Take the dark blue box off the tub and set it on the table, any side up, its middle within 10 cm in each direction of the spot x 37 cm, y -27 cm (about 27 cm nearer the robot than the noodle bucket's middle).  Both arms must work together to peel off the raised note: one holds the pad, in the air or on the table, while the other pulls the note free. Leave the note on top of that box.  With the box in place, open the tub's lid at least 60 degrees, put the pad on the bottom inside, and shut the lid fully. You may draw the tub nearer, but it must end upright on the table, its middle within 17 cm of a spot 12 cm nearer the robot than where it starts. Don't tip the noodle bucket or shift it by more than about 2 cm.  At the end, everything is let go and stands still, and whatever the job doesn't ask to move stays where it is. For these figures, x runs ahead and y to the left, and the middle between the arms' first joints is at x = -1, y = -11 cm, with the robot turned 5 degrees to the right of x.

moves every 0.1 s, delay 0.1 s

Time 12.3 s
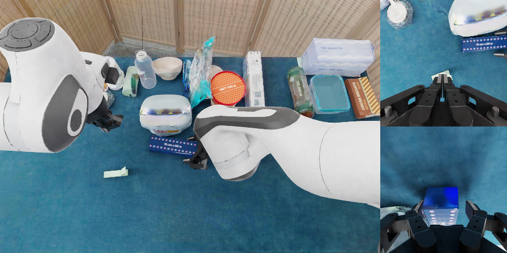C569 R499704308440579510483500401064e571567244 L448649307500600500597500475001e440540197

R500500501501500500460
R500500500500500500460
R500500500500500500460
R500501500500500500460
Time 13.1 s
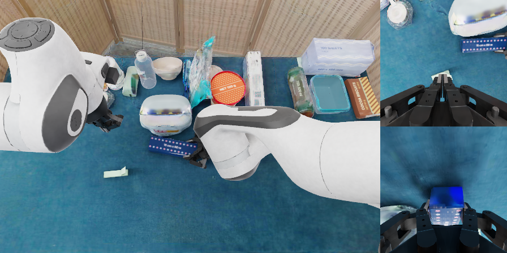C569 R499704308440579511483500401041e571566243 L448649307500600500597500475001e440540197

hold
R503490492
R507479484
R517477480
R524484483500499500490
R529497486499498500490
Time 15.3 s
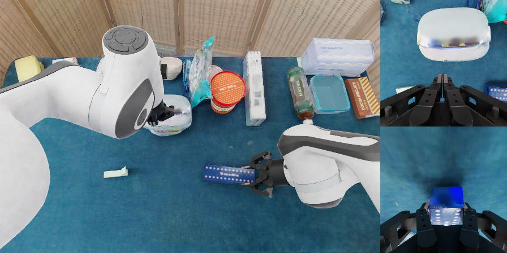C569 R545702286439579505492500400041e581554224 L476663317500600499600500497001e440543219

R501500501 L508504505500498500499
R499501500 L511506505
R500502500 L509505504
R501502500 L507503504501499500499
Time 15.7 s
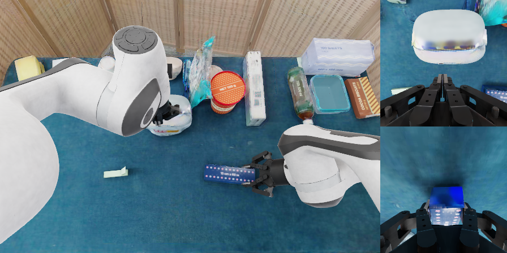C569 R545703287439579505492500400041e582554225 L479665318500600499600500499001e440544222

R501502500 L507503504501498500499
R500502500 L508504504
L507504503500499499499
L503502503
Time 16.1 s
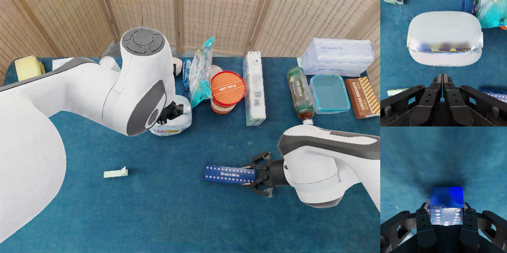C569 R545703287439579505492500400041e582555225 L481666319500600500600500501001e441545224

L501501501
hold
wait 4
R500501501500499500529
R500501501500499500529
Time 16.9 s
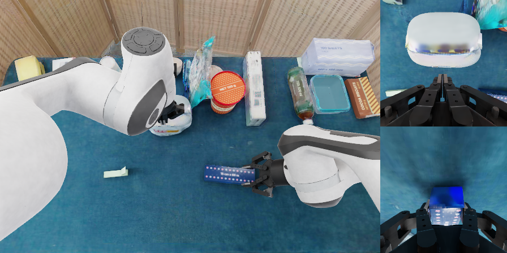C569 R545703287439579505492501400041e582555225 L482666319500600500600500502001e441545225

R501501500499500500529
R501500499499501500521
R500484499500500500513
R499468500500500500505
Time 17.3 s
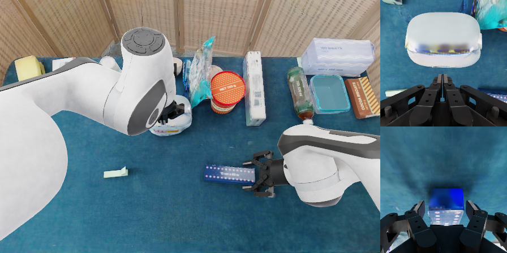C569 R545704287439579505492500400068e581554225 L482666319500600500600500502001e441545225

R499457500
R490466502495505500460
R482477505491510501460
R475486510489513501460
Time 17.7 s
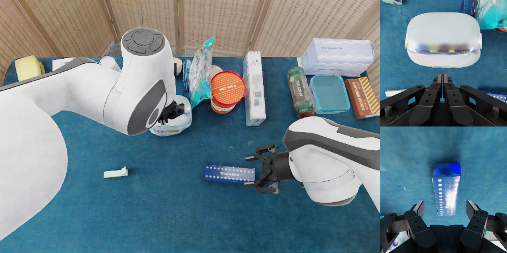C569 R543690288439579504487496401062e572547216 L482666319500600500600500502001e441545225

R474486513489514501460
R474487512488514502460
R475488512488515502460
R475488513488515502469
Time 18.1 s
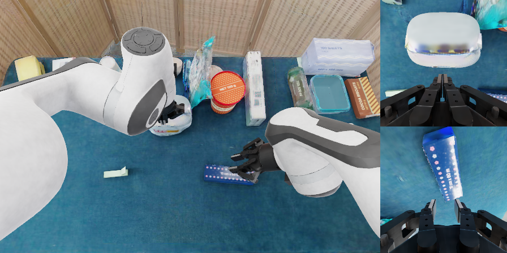C569 R533685293439579504470481406031e568546216 L482666319500600500600500502001e441545225

R473488513488515501478
R473488513488514501487 L496502513501497500499
R474489513488514501500 L491504526502493501499
R475489513488515501500 L487506535502492501499
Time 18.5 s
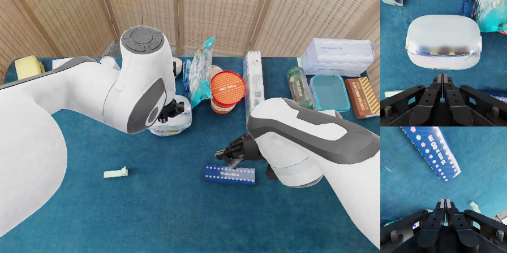C569 R521680299438578503450463422002e565546217 L481666322501600501600499505001e440546226

R475489513488514501500 L488507533502493501499
R474489513488514501500 L490505530503493501499
R474489513488514501499 L489504530503492502499
R475490513488514501499 L490505531503492501499
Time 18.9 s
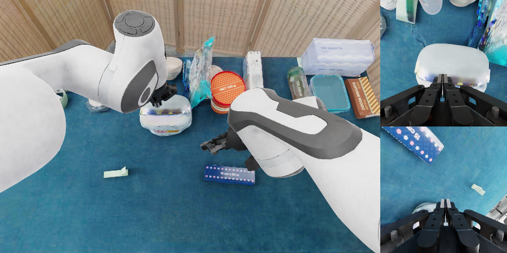C569 R510675304437577503436449443002e563547218 L476669335500600504599500516001e439550236

R474489512488514501499 L490505532503492501499
R475489513488515501499 L490506530503492501499
R475490513488515501499 L490506529503493502499
R474494513489513501499 L493510521502495501499
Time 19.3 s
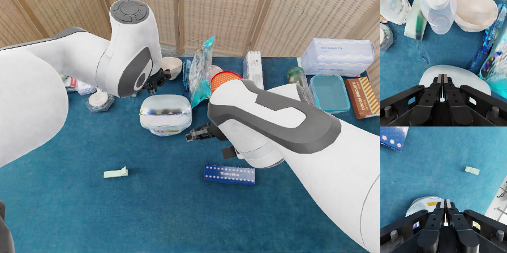C569 R501672309436577503428441464002e561548221 L472671346499600508596499526001e438554243

R474497514489513501499 L495514513501497501499
R476503514491511501499 L499518504
R480506512493508500499 L500516501
R484506509495506500499 L501513499
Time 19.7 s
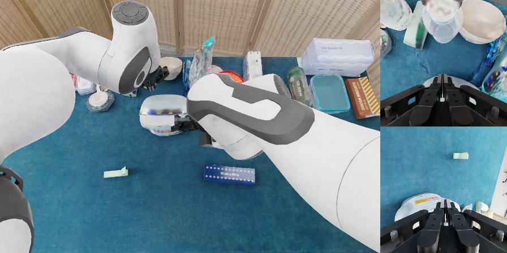C569 R490670314435576503424436488002e560551226 L470677352498600509595499531001e438558248

R487505507496505500499 L499510499
R490503505497504500499 L499508500
R492504505497503500499 L500507500
R494503505498502500499 L500505500
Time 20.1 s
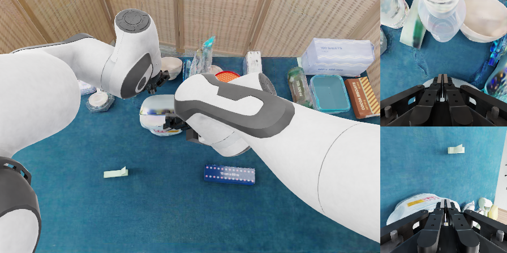C569 R483673317435576503424435499002e559554231 L470682352498600509595499531001e438560250

R494502504498502500499 L500504500
R494501503498502500499 L499504500
R494501502498502500499 L499505499
R495502503 L499505499
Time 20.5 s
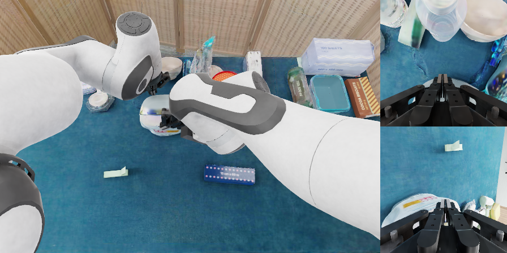C569 R480674319435576503424435503002e558556233 L471683352498600509595499531001e439560251

R498502502 L500503500
hold
hold
R501498499
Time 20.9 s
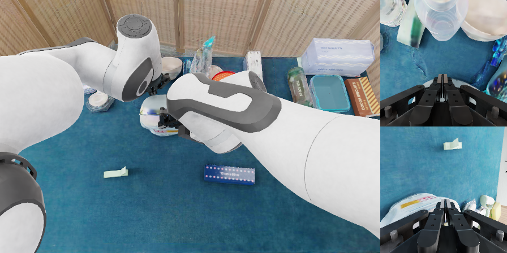C569 R479675320435576503424435504002e558557235 L471684352498600509595499531001e439561252

hold
hold
hold
hold
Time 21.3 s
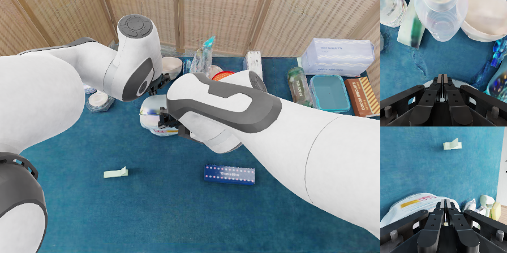C569 R480675319435576503424435504002e558557235 L471685352497600509595500531001e439561252

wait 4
R500504500
R500507500
R501510500
R501511501
R501510501
R500509501
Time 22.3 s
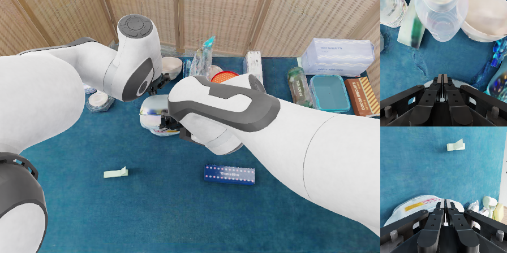C569 R480678319435576502424435504002e558558236 L471684352497600509595500531001e439561252

R500505502 L501500497
R500504502 L502500494
R500504501 L502500491
R500504501 L502500492
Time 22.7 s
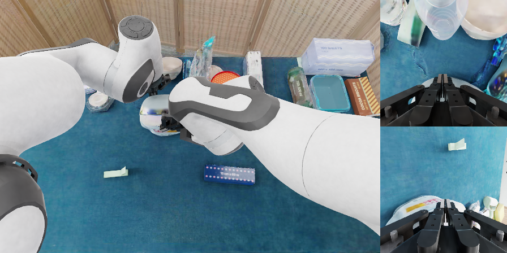C569 R480679319435576503424435504002e558558237 L471684351497600509595500531001e439560251

R500504502 L502496491
R500504502 L503492492
R499504503 L503489492
R499504503 L503489492
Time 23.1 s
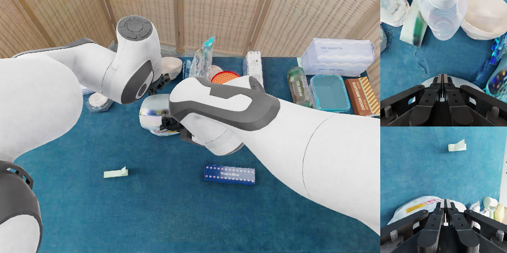C569 R480679318435576502424435504002e558558237 L471682350497599511595500531001e439559249

R499504503 L503490492494500498499
R500504503 L503490491490500497499
R500503504 L503491492489501496499
R500504504 L504494493491501497499
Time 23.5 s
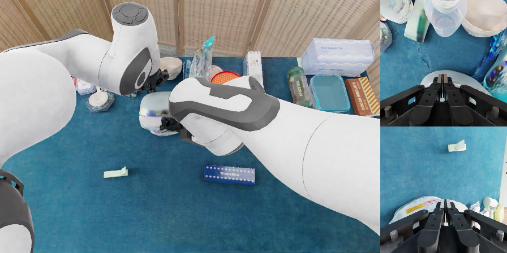C569 R480679318435576502424435504002e558558237 L470677349498600506595500531001e439557247

R500504504 L504496494492500497499
R500503504 L504495494491500497499
R500503504 L504494494491500497499
R500503504 L503495495492500497499
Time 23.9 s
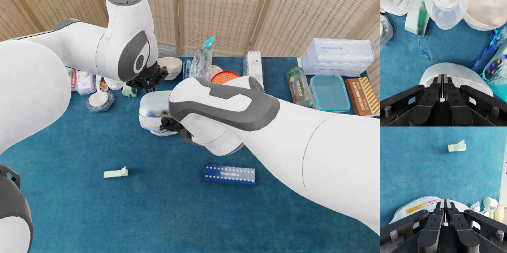C569 R480679318435576502424435504002e558558237 L470674348501600495595500531001e438558249

R500503504 L503498497495501498499
R500503504 L503500498
R500503503 L503502498
R500503503 L503502497
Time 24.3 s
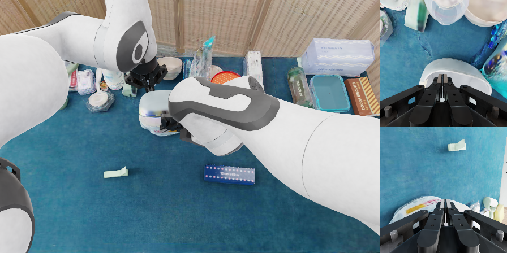C569 R480679318435576502424435504002e558558237 L470672347503599488595501531001e437560250

R500503503 L503502497
R500503503 L503502498
R500503503 L503502498
R500503503 L503502498
R500492498 L502502499
R500480492 L502502501
R494481483501500500529 L510502504497507499499
R489490476501499501529 L518501508494514498499
R484507473501498501526 L523501507492518499499
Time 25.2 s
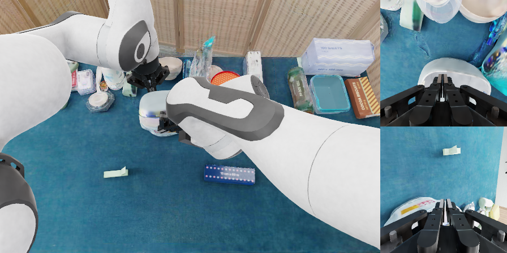C569 R480673316435576503424435503005e557554231 L472673347503599487596500527001e437561251

R484511475502498501517 L521501505493518499499
R483509475503498501509 L515493495491512499499
R482509474503498501500 L511485488488507499499
R483510473503498500500 L505476485491503499499
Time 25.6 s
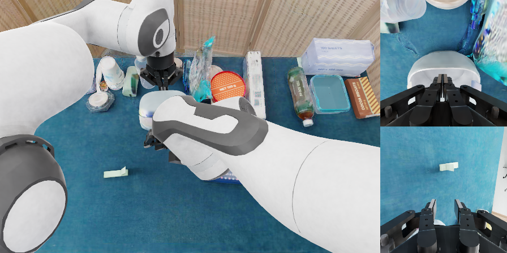C569 R472677303434575502425434499030e555553229 L481672346500596473600501503001e440568258

R483509474503498500500 L503473485496501499499
R483509474502498501500 L500473479503500500499
R483510473502498501500 L499475474506500500499
R491507486 L499481472510500499499
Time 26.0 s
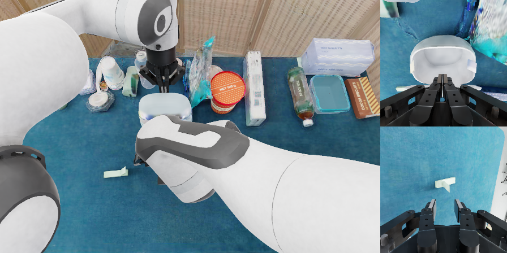C569 R465680291433574501426433494030e553553229 L482662340500595470600501501001e441563253

R496503497 L499485471512500499499
R500499504 L499489469513500499499
L499490467512500500499
L499495480507500500499
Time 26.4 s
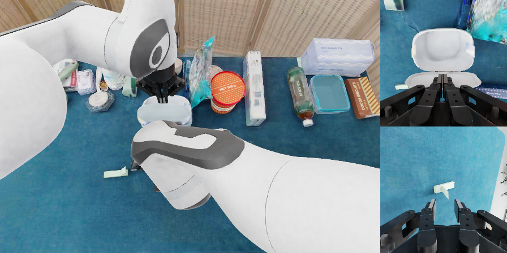C569 R464682289433574502426433493030e553553229 L483655328500599486600500500001e440549235

L499498484506500500499
L500500486506499499499
L500499480508499499499
L500498484505500500499
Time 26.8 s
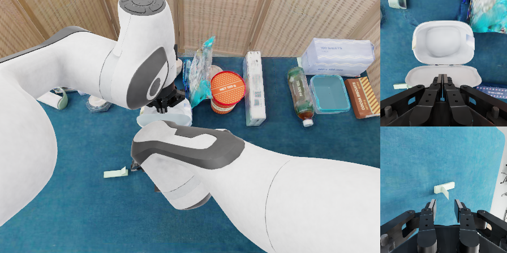C569 R464682289433574502426433493030e553553229 L482654321500600496600500501001e441544223

L500495492
L500494497
L499492495
L499492494
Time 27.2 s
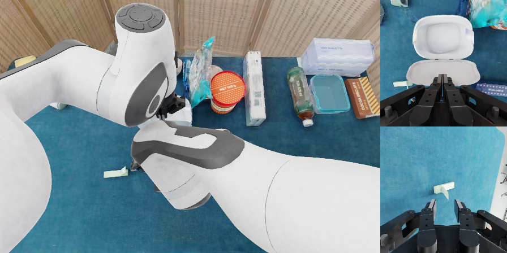C569 R464682289433574502426433493030e553553230 L483653317499600499600501501001e441542216

L500494494501500499499
L500494495
L500494495
L500495496
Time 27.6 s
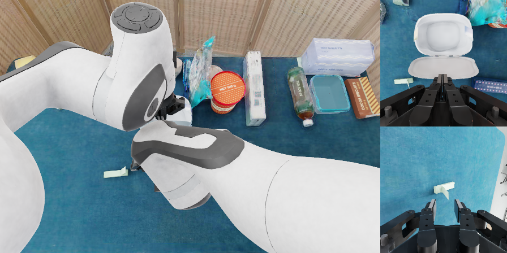C569 R464682289433574502426433493030e553553230 L482650315500600500600500501001e442542213

L500497498
hold
hold
hold
L488500495500492500539
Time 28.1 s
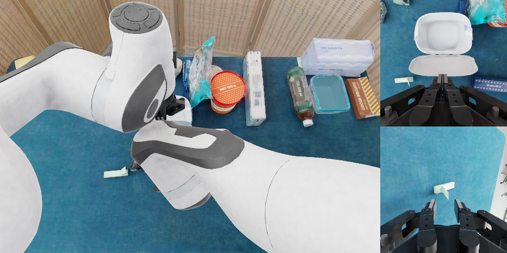C569 R464682289433574502426433493030e553553230 L483649314500600500600500501001e442541211

L477500491500484499539
L469500488500482499536
L473499488500482499527
L475500489499482499519
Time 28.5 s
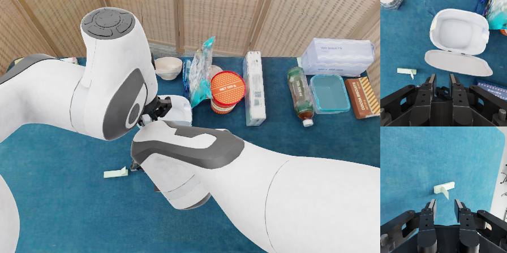C569 R464682289433574502426433493030e553553230 L475649311501600499598499519021e441540206

L474501489499482499510
L473503489499481499500
L475505489500481500500
L479508489500482500500
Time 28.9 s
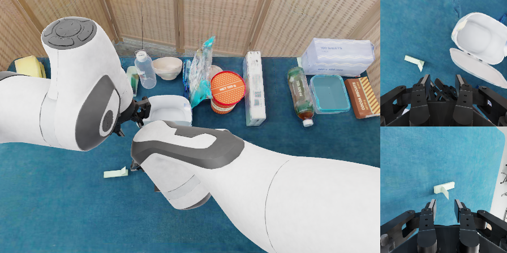C569 R464682289433574502426433493030e553553230 L464649307503600498589498546040e440540200

L480511490500482499500
L481515490499482499500
L482517491500482499500
L485521491500481499500
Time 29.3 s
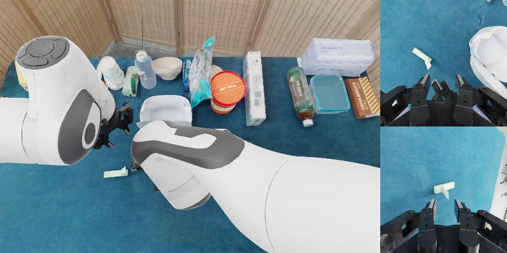C569 R464682289433574502426433493030e553553230 L455654302504600498573498568040e440540196

L487523491500481499500
L487526491500482500500
L489528493500482500500
L489529492500482499500
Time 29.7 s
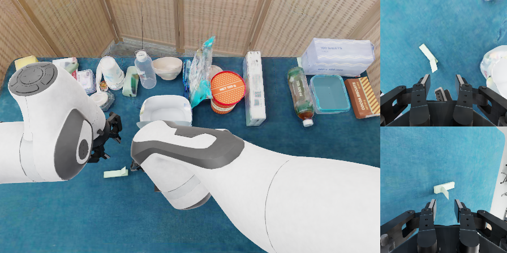C569 R464682289433574502426433493030e553553230 L448664297506600499548498587040e440540197

L489529492499482499500
L489528492500482499500
L490529493500481500500
L491527493500483500500
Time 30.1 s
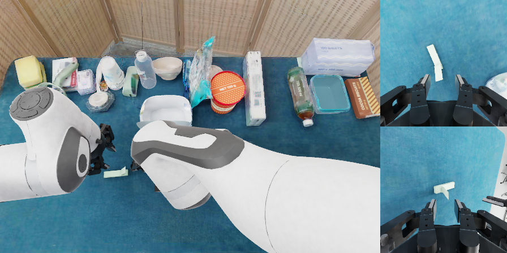C569 R464682289433574502426433493030e553553230 L444676294508600499523499597040e439540203

L491522494500486500500
L493517497500489499500
L497510498500494499500
L498508499500495500500
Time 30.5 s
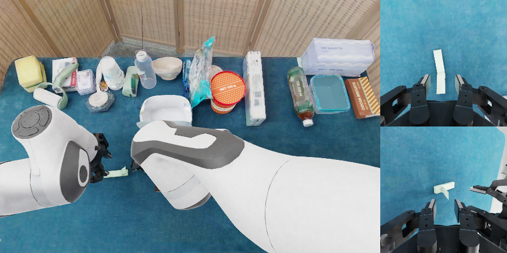C569 R464682289433574502426433493030e553553230 L440684291508600500504500600040e438541209

L497507499500494500500
L496510498500495500500
L497509498500496500500
L498507499500495500500
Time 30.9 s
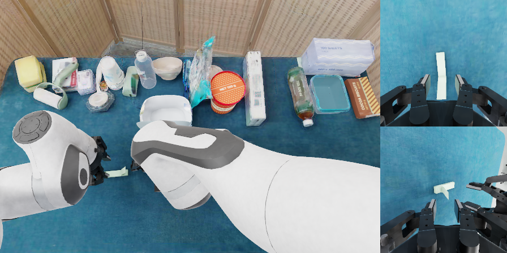C569 R464682289433574502426433493030e553553230 L439688290509600500497500600040e437541211

L498506499500495500500
L497507499500496500500
L497507500500497500500
L498504500
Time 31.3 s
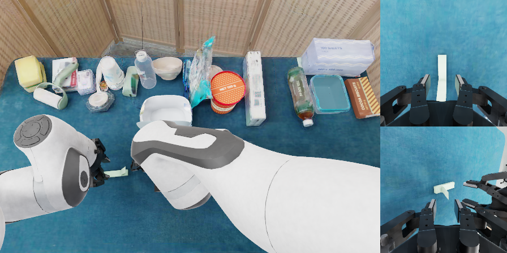C569 R464682289433574502426433493030e553553230 L438690289509600500490500600040e436541213

hold
hold
hold
L502511500
L503521499
